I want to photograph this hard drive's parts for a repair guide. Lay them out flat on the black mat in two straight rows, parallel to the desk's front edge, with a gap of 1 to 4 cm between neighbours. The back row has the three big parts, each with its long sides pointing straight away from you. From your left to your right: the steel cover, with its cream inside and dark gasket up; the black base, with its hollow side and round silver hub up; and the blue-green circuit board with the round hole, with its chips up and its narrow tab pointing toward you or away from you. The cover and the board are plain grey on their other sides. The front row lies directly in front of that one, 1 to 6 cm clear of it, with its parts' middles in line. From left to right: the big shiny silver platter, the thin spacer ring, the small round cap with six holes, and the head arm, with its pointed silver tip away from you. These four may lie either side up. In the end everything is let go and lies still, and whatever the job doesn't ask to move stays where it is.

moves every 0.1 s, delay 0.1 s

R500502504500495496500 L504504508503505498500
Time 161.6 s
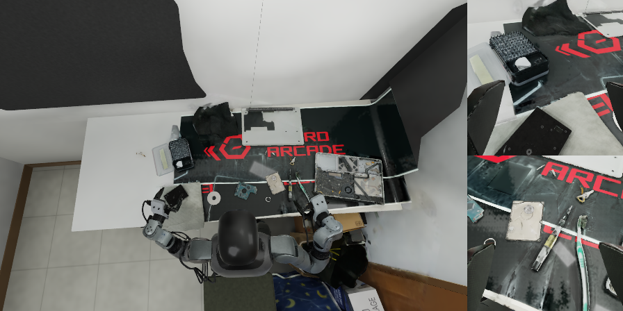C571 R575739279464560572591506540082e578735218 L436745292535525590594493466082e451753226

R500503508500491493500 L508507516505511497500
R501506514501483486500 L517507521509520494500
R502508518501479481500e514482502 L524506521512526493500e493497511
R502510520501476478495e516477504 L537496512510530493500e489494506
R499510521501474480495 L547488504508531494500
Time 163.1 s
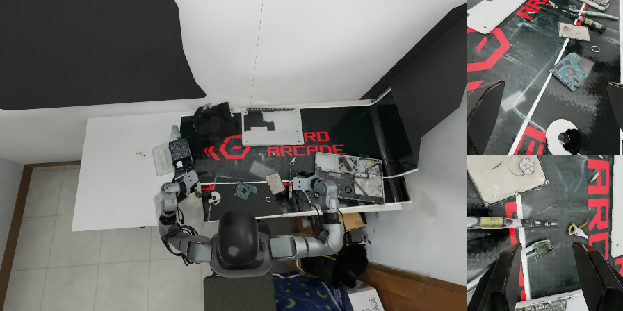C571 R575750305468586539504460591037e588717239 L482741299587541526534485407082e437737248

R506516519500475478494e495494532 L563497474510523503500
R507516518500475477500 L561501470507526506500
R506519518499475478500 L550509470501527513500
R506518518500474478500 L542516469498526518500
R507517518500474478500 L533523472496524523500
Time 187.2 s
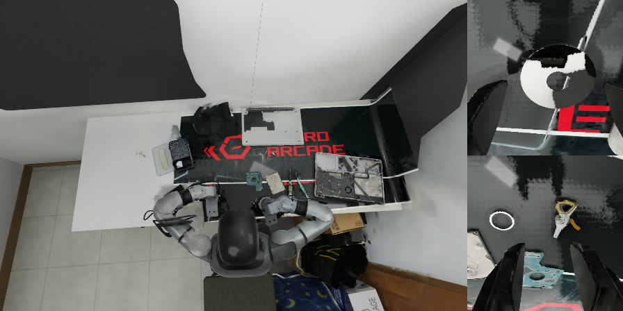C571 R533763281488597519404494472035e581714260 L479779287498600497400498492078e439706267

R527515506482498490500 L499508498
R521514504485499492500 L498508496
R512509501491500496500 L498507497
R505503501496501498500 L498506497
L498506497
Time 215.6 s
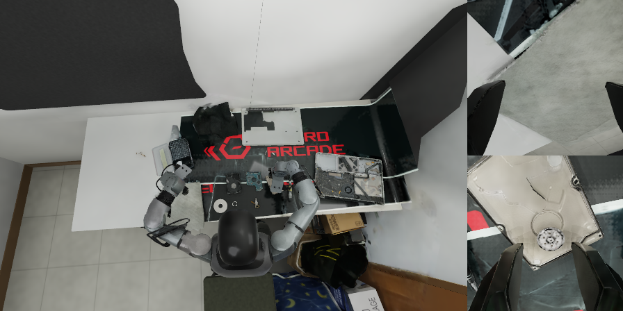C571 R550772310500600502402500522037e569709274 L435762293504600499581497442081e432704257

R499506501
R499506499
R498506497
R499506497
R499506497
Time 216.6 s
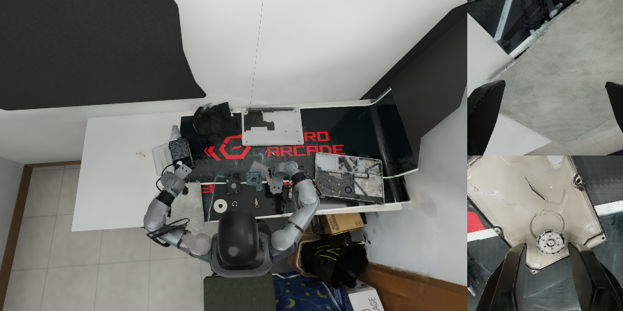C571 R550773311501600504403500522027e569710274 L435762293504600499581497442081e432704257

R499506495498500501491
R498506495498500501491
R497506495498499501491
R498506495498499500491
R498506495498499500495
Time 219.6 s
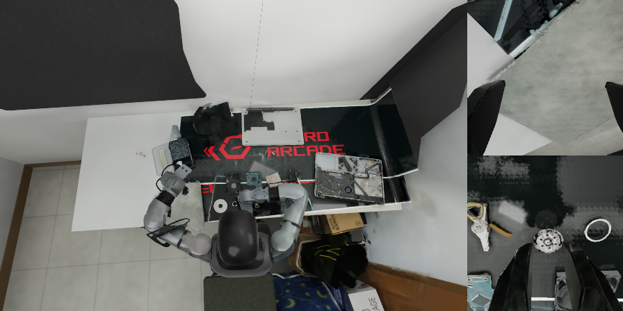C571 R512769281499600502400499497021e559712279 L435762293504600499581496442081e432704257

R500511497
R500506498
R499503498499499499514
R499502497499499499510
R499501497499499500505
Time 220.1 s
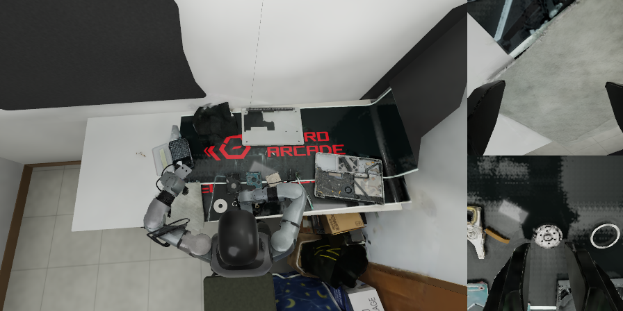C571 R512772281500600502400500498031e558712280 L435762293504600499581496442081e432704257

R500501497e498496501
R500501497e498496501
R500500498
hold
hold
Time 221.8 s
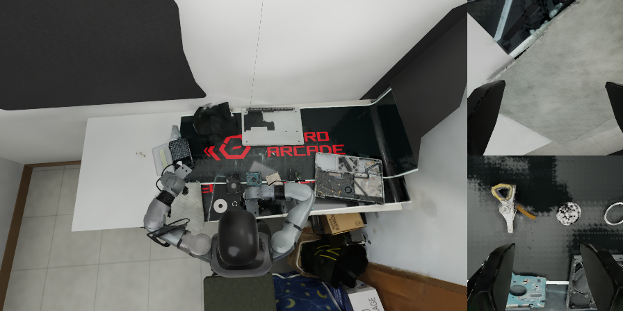C571 R519765284497600504400497494056e565704277 L435762293504600499581496442081e432704257

R554498532511485501520
R558502534510486500506
R558507531508487498500
R556509530507489496500
R544508524506493496500
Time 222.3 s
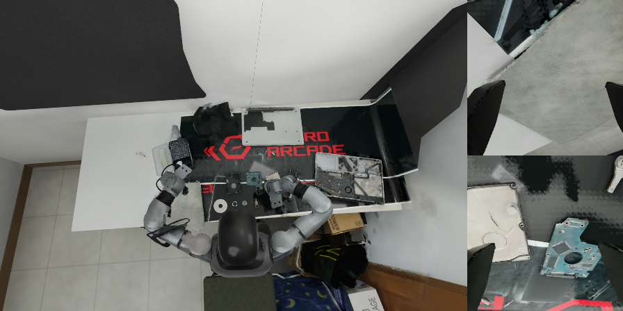C571 R541764298490598517404495472081e576699267 L435762293504600499581496442081e432704257

R535506518505495497500
R520503511503498498500
R513501506
R507500503
R505500502
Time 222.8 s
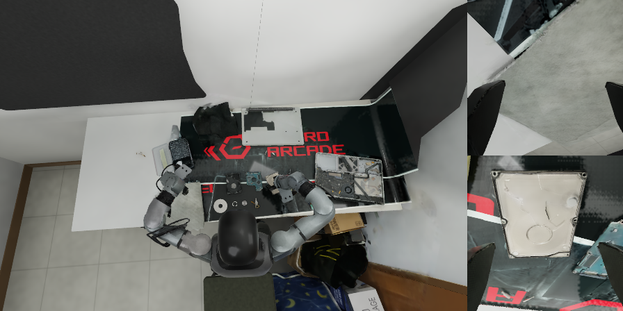C571 R548766302491598520405497468081e578699265 L435762293504600499581496442081e432704257

R506500502
R506500502
R505500502
R503500501
hold
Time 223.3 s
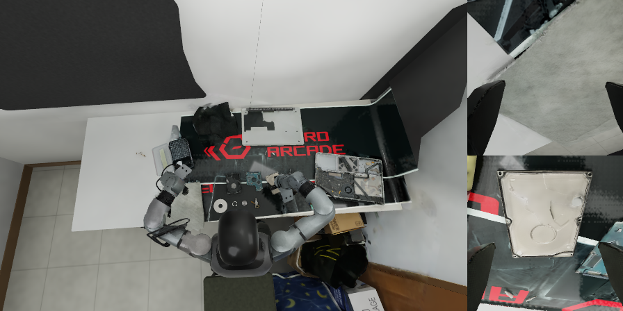C571 R550766303492598520405498468081e578700265 L435762293504600499581496442081e432704257

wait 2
R501509501
R502519502
R501519503
R500514502
R500509501
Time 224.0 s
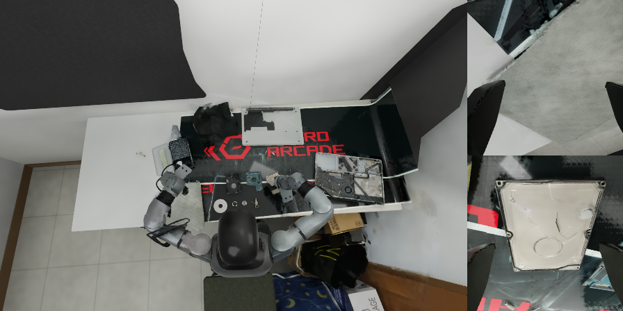C571 R550771303492598520405499469081e578702266 L435762293504600499581496442081e432704257

R499509500
R499507498
R499506497
R499505497500499500494
R500505496499499500494
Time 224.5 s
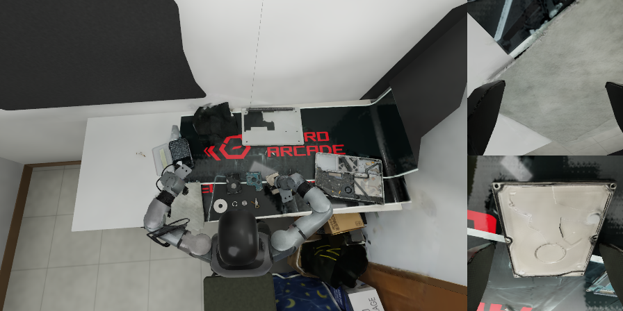C571 R550773304492597522405499469080e577703266 L435762293504600499581496442081e432704257

R499504496499499500488
R499504495498499500488
R499504495498499500489
R499504494498499500491
R499504495498499500494
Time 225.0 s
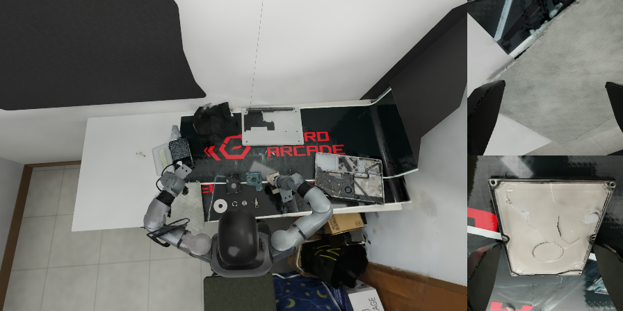C571 R550773304492597523405499469071e578703266 L435762293504600499581496442081e432704257

R499504495498499500494
R499504495498500500504
R499504495
R499504495
R500504495
R499504495
R499504495
R500504495
R500501497
R501498500
R501487500
R500475500
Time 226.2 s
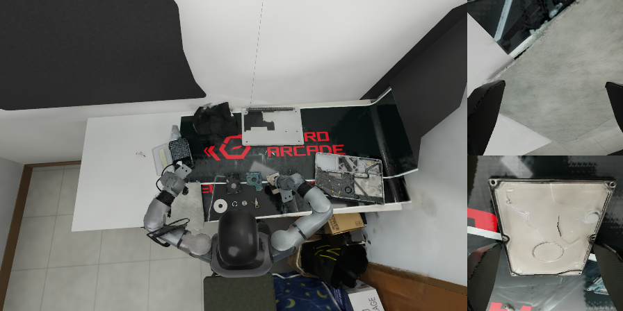C571 R551773304492597522405499468071e577703267 L435762293504600499581496442081e432704257

R478471501499501501500
R456474501499502502500
R438483500497503504500
R434488501496504504500
R432492502497506503500
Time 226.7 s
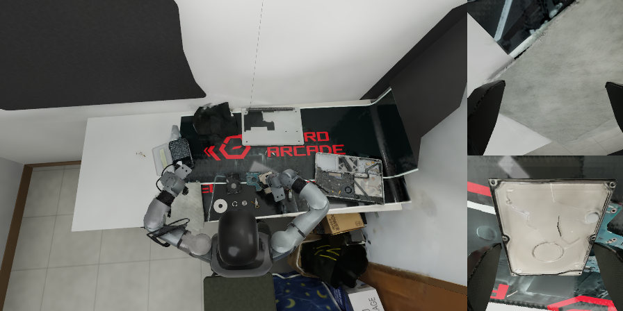C571 R537765303492598518405498468071e572701271 L435762293504600499581496442081e432704257

R435493503498508501500e461513526
R436495503498509499500e456514523
R434492505499510500500
R434492506500510500500
R436492507501510500500
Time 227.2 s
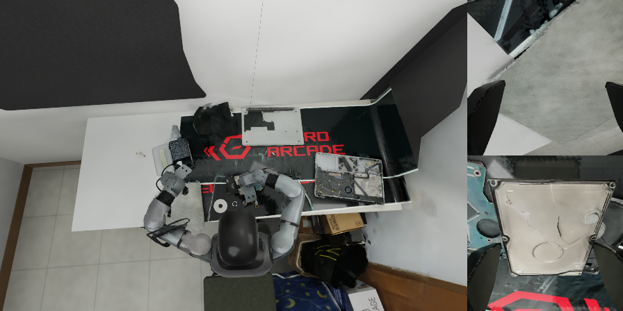C571 R508765302495599514403499474071e552706281 L435762293504600499581496442081e432704257

R437494507504512501500
R439494508507515501500
R447497508507514502500
R454499508505512502500
R473505509503509501500
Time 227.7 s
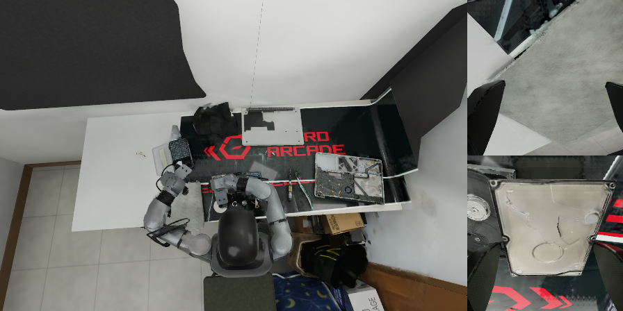C571 R481765301497598520401500487071e527710280 L435762293504600499581496442081e432704257

R484510507502506501500
R497511507501503500500
R500511504
R501509505
R500509503
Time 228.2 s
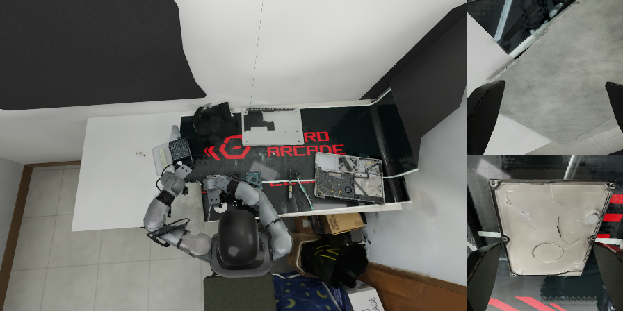C571 R475771302497598521400499494071e518713275 L435762293504600499581496442081e432704257

R500505503
R501501503
R501499503502500500514
R500498502502500500511
R500498502502500500508
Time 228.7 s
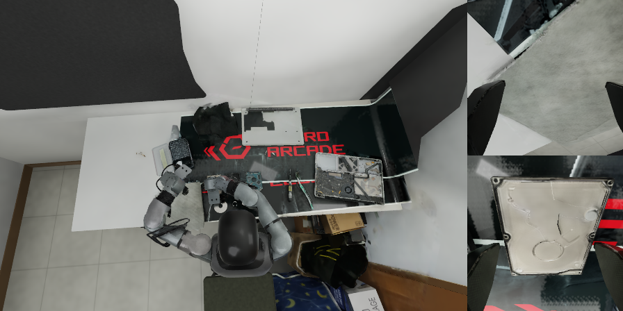C571 R476773302497598521400499494077e517714275 L435762293504600499581496442081e432704257

R500498503
R500498503
R500498502
R499498501
hold
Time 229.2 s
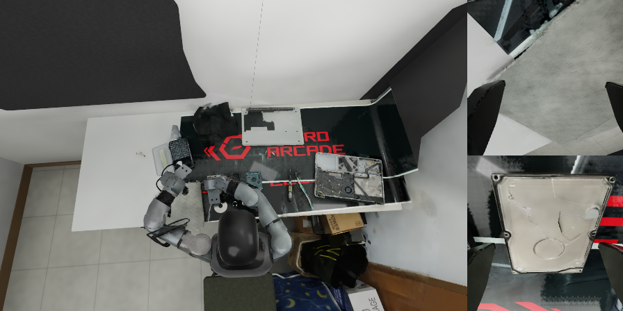C571 R476772303497597522400499494081e518714275 L435762293504600499581496442081e432704257

hold
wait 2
R500496499
R500492500
R502484500
R503478499
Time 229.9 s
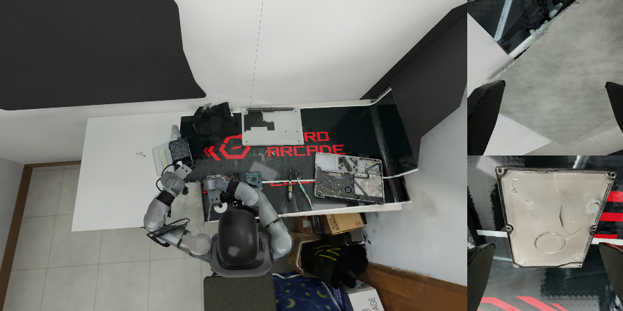C571 R476770303498597524400500493081e519713276 L435762293504600499581496442081e432704257

R518480497496501501500
R531485494494500501500
R547489493489498500500
R553492488485495499500
R557493489486495501500
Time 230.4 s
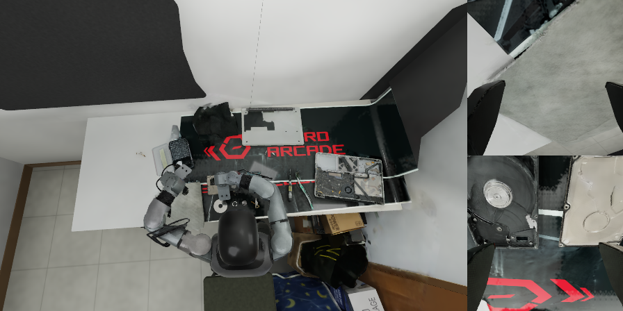C571 R493763306501599516400503494081e536708281 L435762293504600499581496442081e432704257

R557493488489496502500
R557492489491497504500
R555491489492498505500
R556491491494499505500
R556491491495499505500
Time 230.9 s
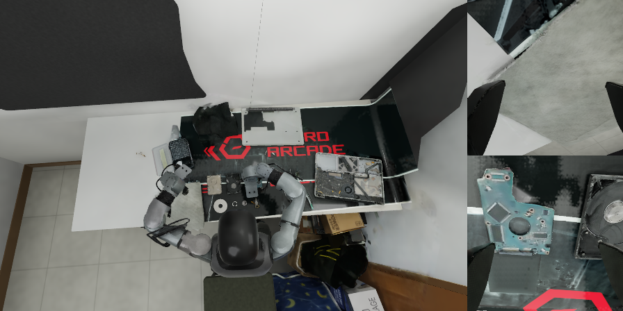C571 R522761304500600504400501493081e559704279 L435762293504600499581496442081e432704257

R557492493497499503500
R559492495498500502500
R557492497500502500500
R557492498501503499500
R544494498
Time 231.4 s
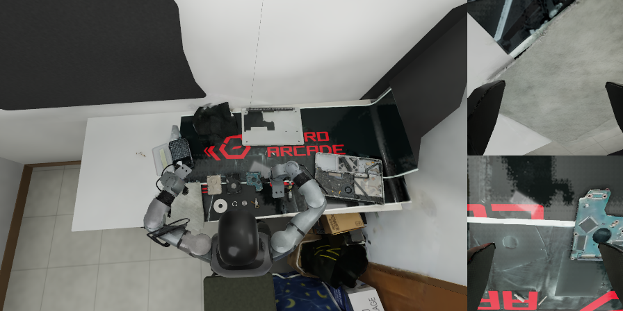C571 R548757303499600502400499496081e572701271 L435762293504600499581496442081e432704257

R534496498499501500500e508504492
R517498499e504505497
R508498501
R501498502
R499499501
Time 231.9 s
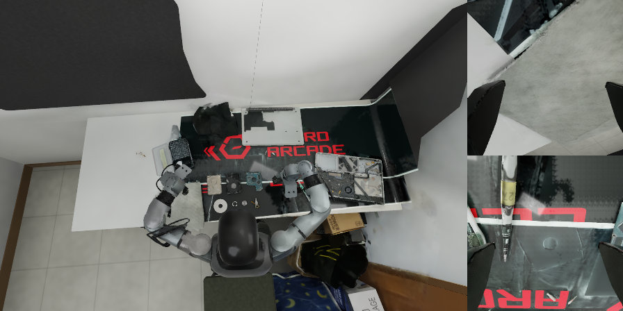C571 R557756303500600501400500496081e575701268 L435762293504600499581496442081e432704257

hold
hold
hold
hold
hold
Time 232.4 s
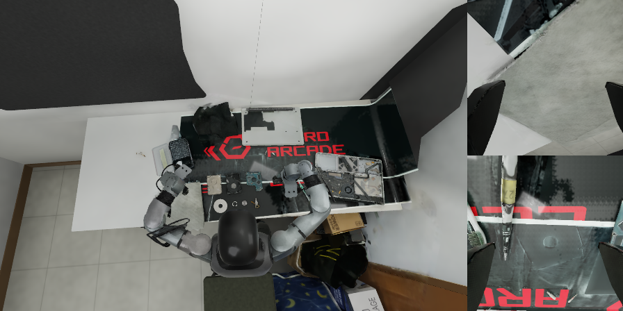C571 R557756303500600501400500496081e575701268 L435762293504600499581496442081e432704257

hold
hold
hold
hold
hold
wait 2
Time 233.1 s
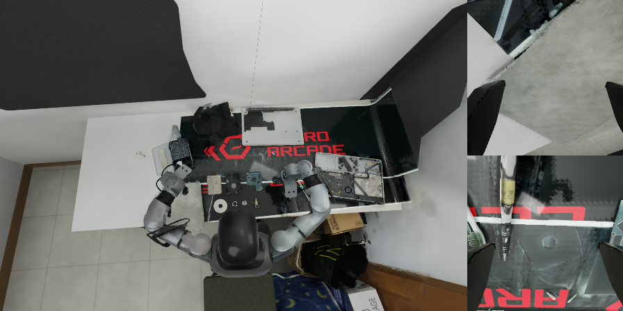C571 R557756303499600501400500496081e575701268 L435762293504600499581496442081e432704257

done
